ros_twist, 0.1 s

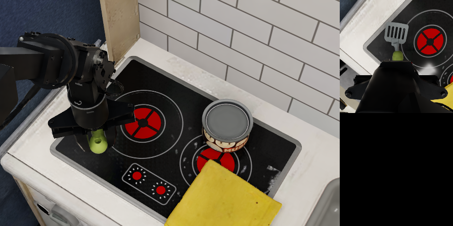R 257 75 44, 1 0 -100, 74 -67 0, 22. Camera 30 -191 635, 44 30 -84, 56 -83 0

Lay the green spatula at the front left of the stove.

twist: {linear: {x: -0.033, y: -0.018, z: -0.042}, angular: {x: -0.01, y: 0.05, z: 0.19}}
gripper: {position: 0.012}
